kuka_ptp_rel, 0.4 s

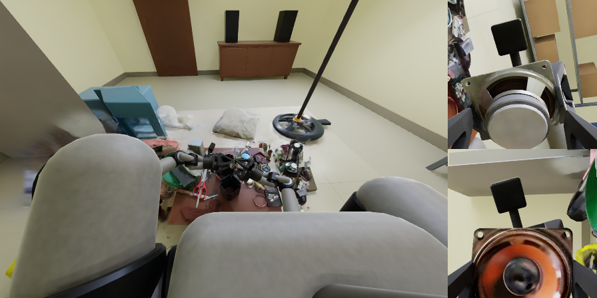R joints 21 -1 9 -102 72 76 -28, 452 3 228, 44 88 20, 0 22 -98, 63. L joints -21 46 -42 -92 86 41 -41, 453 32 236, 12 -98 -17, -26 -19 95, 62. Torso joints 186. Base. Camera 65 62 737, 70 0 -72, 0 -100 0

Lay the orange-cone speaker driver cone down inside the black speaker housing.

R: GRIP(22.3)
L: PTP_REL {A1 -0.14, A2 -0.29, A3 -0.19, A4 0.00, A5 -0.28, A6 0.00, A7 0.40}
L: GRIP(62.7)
